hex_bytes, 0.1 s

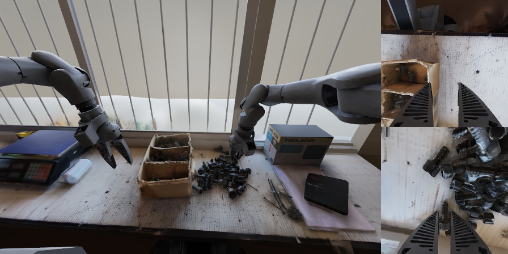R 235 543 662, -1 96 30, -99 4 -15, 26. L -281 411 477, 24 97 1, -97 24 -2, 62. Base. Camera 565, -1 47 88, 100 2 0

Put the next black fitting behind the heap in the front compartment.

84E8197D480981D7E9FFF80080080080080080079C800800800
